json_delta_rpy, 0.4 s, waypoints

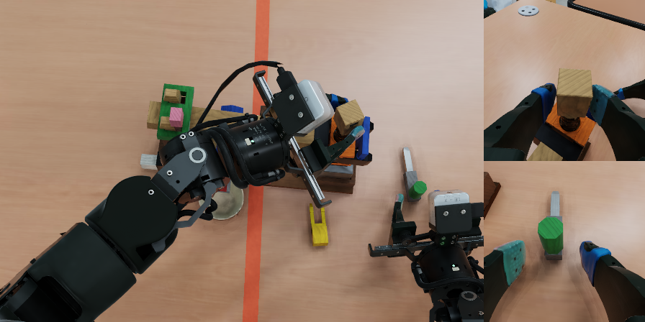R 264 -225 26, 86 12 -50, 13 -99 -1, 43. L 316 -108 185, 42 -86 -29, -90 -44 1, 28. Camera 44 4 914, 29 1 -96, 3 -100 0

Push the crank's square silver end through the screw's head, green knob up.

{"right": {"position": {"x": 5.6, "y": 1.2, "z": -3.2}, "rotation": {"roll": 0.1, "pitch": -0.3, "yaw": 0.1}, "grip": 0.48}, "left": {"position": {"x": -2.0, "y": 5.5, "z": 2.7}, "grip": 0.38}}
